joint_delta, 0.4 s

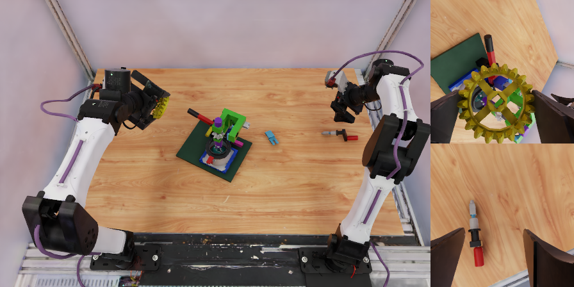R joints -16 123 111 -64 -33 -82, 467 -375 121, 34 47 -81, 91 -38 16, 69. L joints -8 80 76 -38 5 -62, 379 208 261, 73 -18 -66, 49 -54 69, 80. Camera -172 22 954, 52 2 -86, 1 -100 -2

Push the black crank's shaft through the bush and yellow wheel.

R452566544371522383501 L382593670379694321486
